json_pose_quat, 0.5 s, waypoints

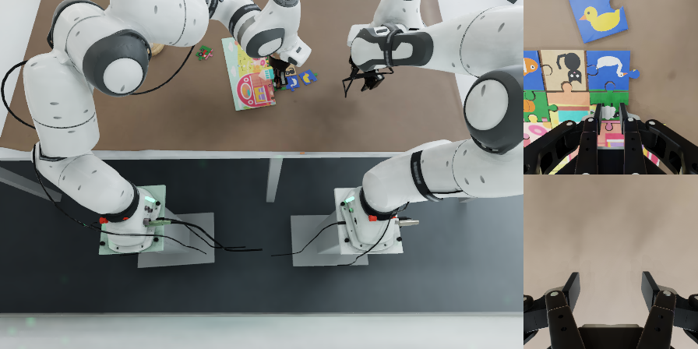R 393 -372 47, 0 1 -100, 88 47 0, 63. L 411 -98 14, 0 -1 -100, -98 -19 0, 26. Camera -250 -27 913, 33 -1 -94, 0 -100 1
{"right": {"position": [0.393, -0.372, 0.047], "rotation": [0.002, -0.516, -0.857, -0.002], "gripper": 0.063}, "left": {"position": [0.411, -0.098, 0.014], "rotation": [0.002, 0.772, -0.636, 0.004], "gripper": 0.026}}

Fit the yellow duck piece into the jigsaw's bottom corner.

{"right": {"position": [0.404, -0.338, 0.046], "gripper": 0.064}, "left": {"position": [0.442, -0.064, 0.043], "rotation": [0.000, 0.817, -0.577, 0.001], "gripper": 0.041}}
